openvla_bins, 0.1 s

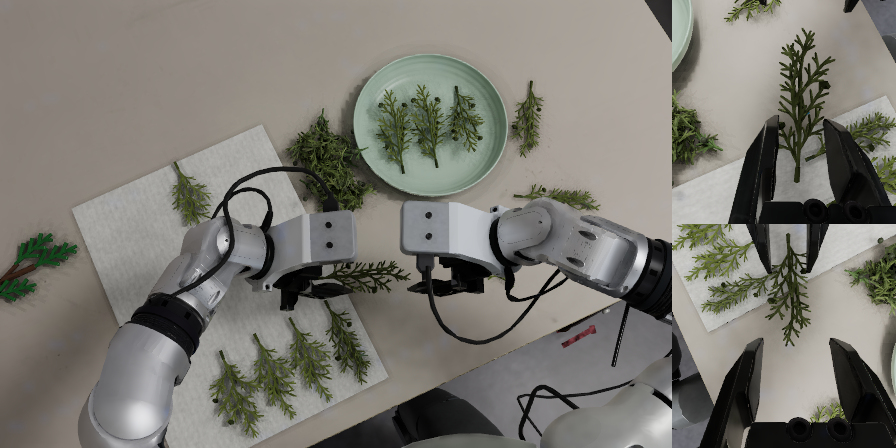R 86 45 837, -64 22 74, 3 -95 31, 44. L 11 58 867, 72 21 66, -1 96 -29, 29. Camera 926, 0 -29 -96

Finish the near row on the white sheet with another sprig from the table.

133 127 134 128 131 140 139 121 132 126 133 126 139 0
